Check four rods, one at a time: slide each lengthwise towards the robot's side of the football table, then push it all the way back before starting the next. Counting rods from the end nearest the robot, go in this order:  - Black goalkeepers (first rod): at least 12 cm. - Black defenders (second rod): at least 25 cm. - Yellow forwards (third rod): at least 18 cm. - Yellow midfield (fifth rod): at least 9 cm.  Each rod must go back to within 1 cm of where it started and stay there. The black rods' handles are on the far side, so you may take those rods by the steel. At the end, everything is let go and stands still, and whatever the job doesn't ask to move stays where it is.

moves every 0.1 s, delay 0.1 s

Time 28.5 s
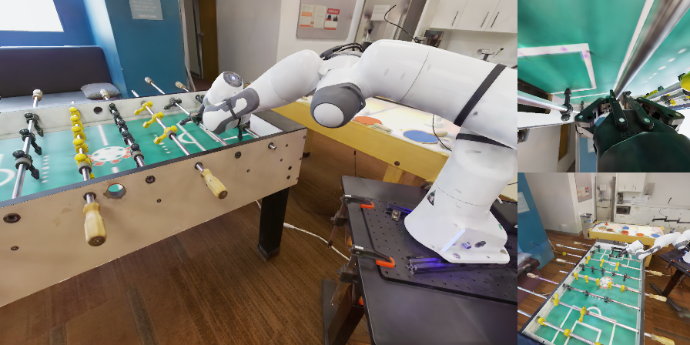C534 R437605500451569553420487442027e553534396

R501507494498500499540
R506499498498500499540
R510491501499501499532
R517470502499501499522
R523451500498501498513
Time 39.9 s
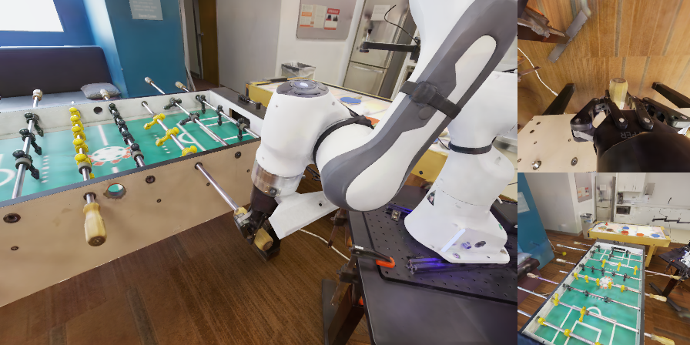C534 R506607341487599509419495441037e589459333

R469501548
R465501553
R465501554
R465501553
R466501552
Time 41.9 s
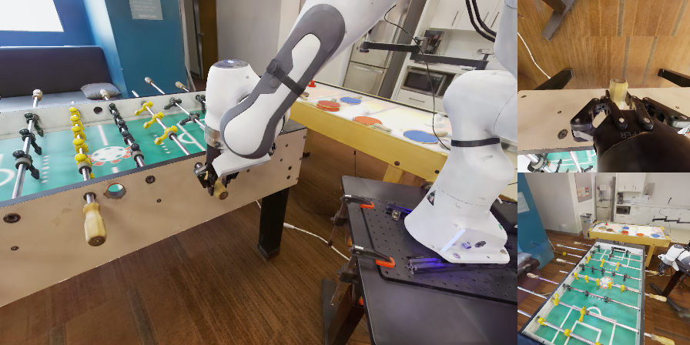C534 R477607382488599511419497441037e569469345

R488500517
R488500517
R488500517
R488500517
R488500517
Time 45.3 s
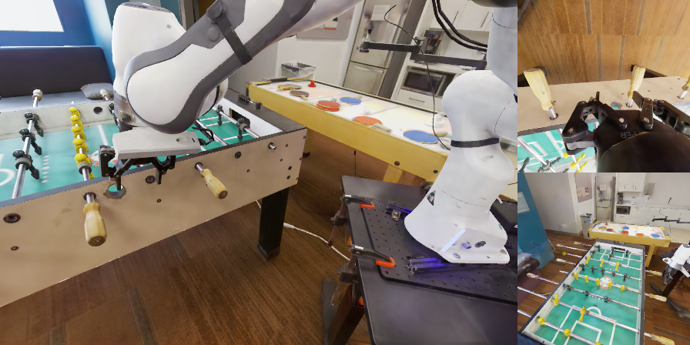C534 R434586352474596503422480441078e561480339

R454513468498503503500
R458522471498503502500
R461530473498503502500
R466534476498502502500
R473527482498502501500
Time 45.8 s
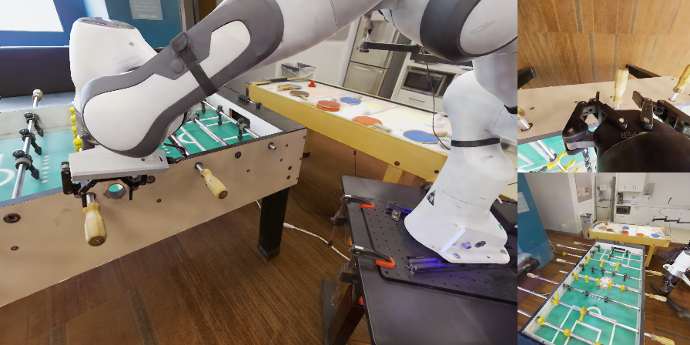C534 R423592344472596502422478441078e554491337

R480525486498502501500
R485522488498502501500
R488519489498503501500
R490517490498503501500
R492515490498502501500
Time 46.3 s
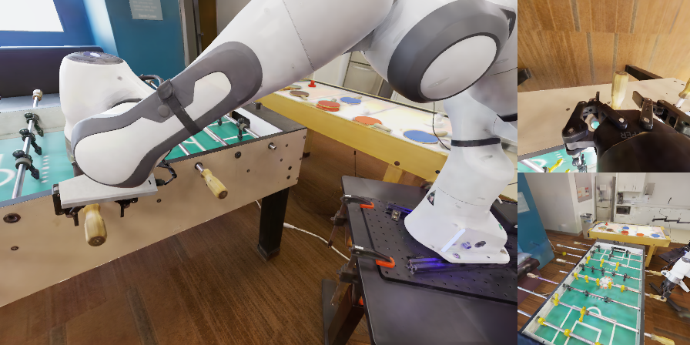C534 R417601342471596502422478441078e549502337

R493512490498502501500
R493510491498502501500
R493509491498502501500
R493509491498503501500
R494509491498503501500
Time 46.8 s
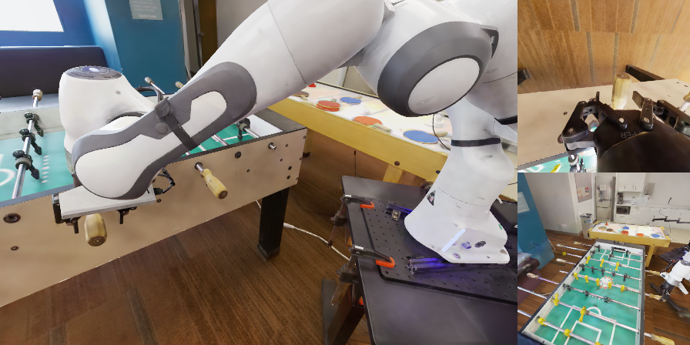C534 R416606341471596502422478441078e548507337

R495507491498502501500
R496504491498502501500
R496501492497502501500
R497500492497502501500
R497499492498502501500
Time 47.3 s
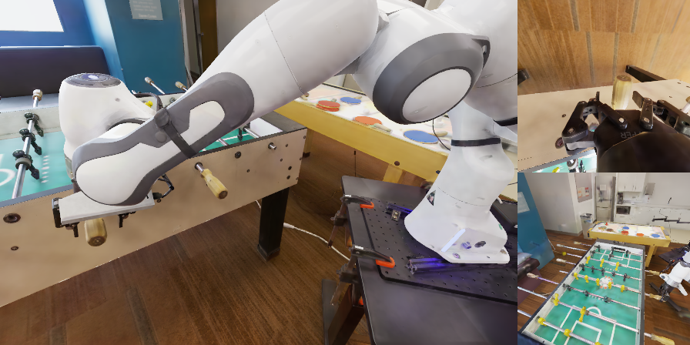C534 R415608341471596502422478441078e547509337

R498500492498502501500
R498500493
R499500496
R499500499
hold
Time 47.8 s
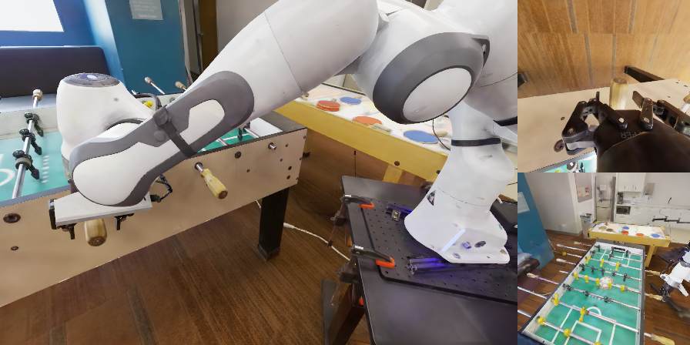C534 R415608339471596501421477443078e547509338

hold
hold
hold
hold
hold
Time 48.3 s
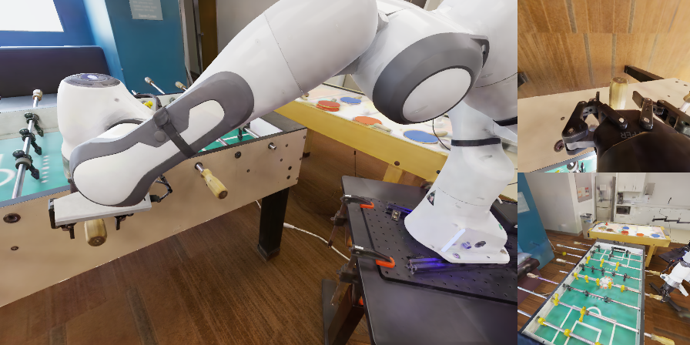C534 R415608339470596501421476443078e547509338

hold
R500500500500500500460
R500500500500500500460
R500500499500500500460
R501500499500500500460
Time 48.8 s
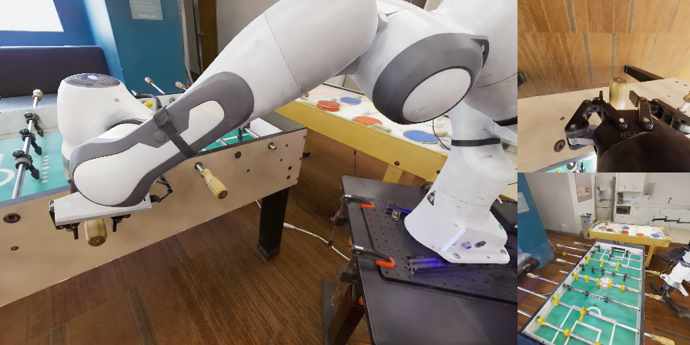C534 R415608339470596501421476443060e547509338

R501500500500500500460
R501500500500500500460
R510500488500500500462
R518501476500500500462
R525501466500500499462
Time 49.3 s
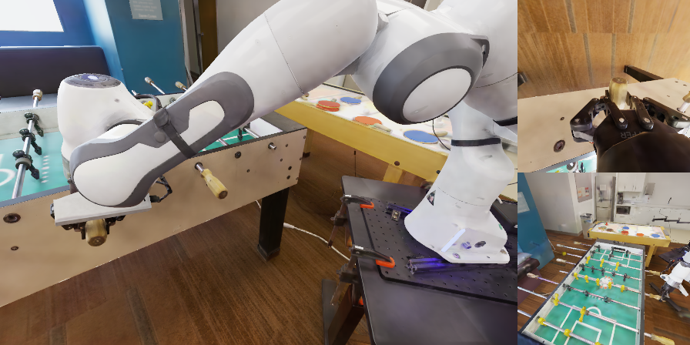C534 R415608338470595501421476443039e547508337

R532501456
R535501452
R533501454
R530500459
R522500470
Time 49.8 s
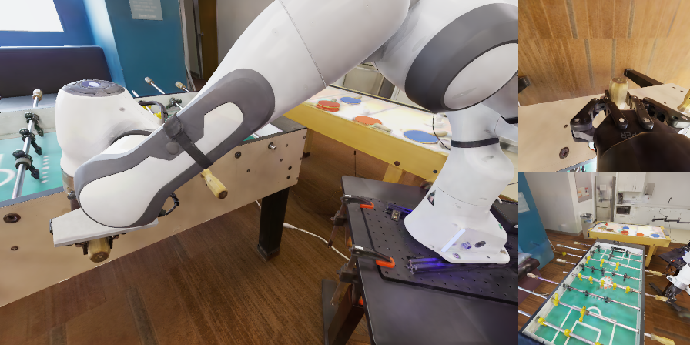C534 R423608327471596501421477443039e551502331

R518500475
R515500479
R514500481
R514500482
R514500482
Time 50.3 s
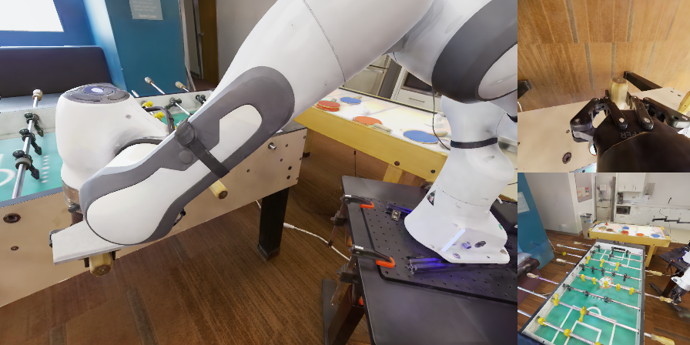C534 R427608321471596500421476443039e554499328

R513500483
R513500483
R512500484
R511500486
R509500489
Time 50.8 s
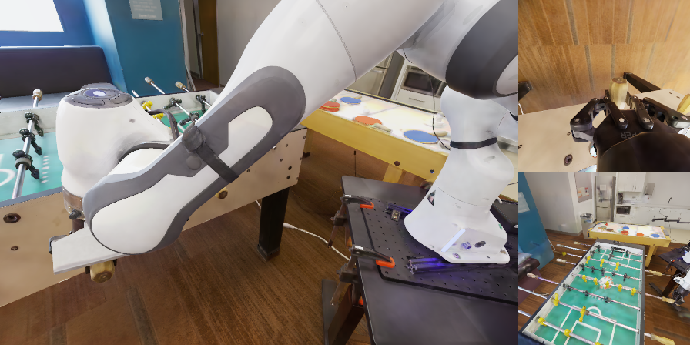C534 R429608318471596500421476443039e555498326

R508500491
R507500492
R506500493
R506500493
R506500493
R506500493
R498500505
R489500517
R482500527
R474500539
R470500544
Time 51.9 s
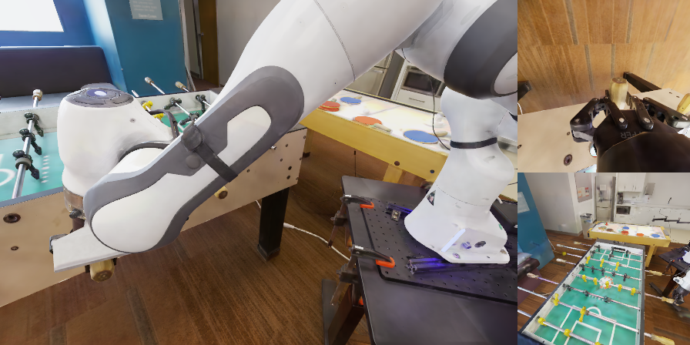C534 R427608322470596500421475444039e553499328

R471500543
R477500534
R481501528
R485501523
R487501519
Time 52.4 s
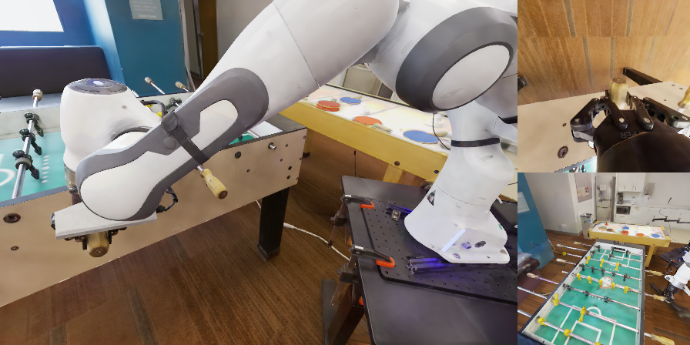C534 R419608333470595500421475444039e549504334

R489501517
R490501515
R492501512
R494501510
R494501509
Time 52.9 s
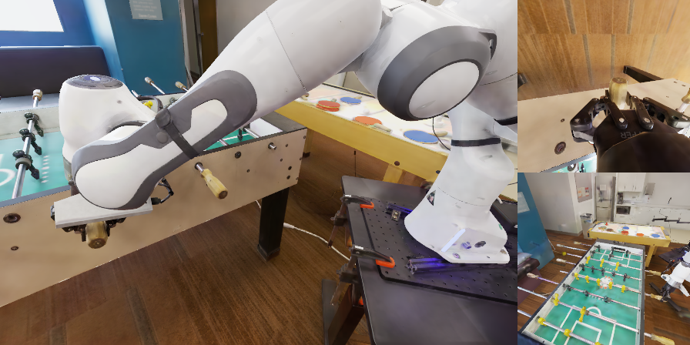C534 R415608337470595500421475444039e547508337

R495501508
R495501508
R496501507
R495501508
R495501508
